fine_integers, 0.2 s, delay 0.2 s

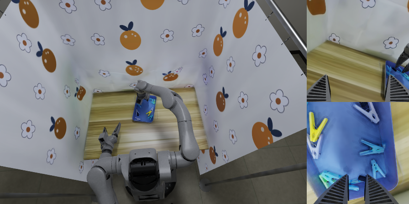R 625 -13 46, 24 -8 -97, 45 89 4, 34. L 345 253 153, 92 -3 -40, 11 -95 31, 119. Camera -146 -44 1385, 48 -3 -88, -8 -100 -1
62548,-1285,4638,6815,28018,-308,3407,34535,25263,15297,24441,3830,15870,11903

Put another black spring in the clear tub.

62486,-629,3846,6606,28055,-419,3580,34535,25263,15297,24441,3830,15870,11903
